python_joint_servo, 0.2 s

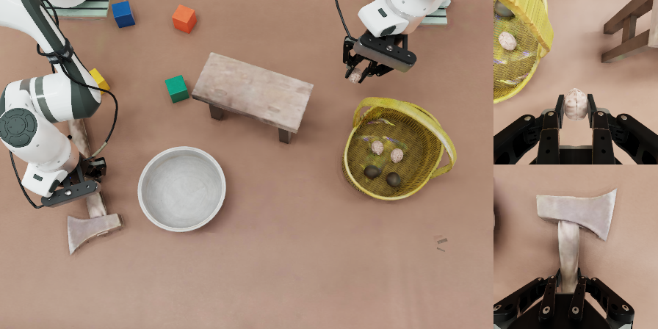R joints 13 36 1 -112 -2 148 -6, 596 -373 14, 1 0 -100, 35 -94 0, 38. L joints -22 -16 -12 -162 -28 162 5, 358 289 169, 18 -24 -96, -28 -94 18, 32. Camera 873 49 1033, -31 -2 -95, -3 100 -1
right.servo_j([0.233, 0.622, 0.009, -1.953, -0.034, 2.580, -0.100])
right.gripper.move(0.038)
left.servo_j([-0.388, -0.272, -0.213, -2.834, -0.482, 2.820, 0.096])
left.gripper.move(0.032)

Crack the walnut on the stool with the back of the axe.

right.servo_j([0.230, 0.615, 0.012, -1.958, -0.034, 2.578, -0.101])
right.gripper.move(0.000)
left.servo_j([-0.380, -0.278, -0.372, -2.728, -0.400, 2.774, -0.144])
left.gripper.move(0.000)
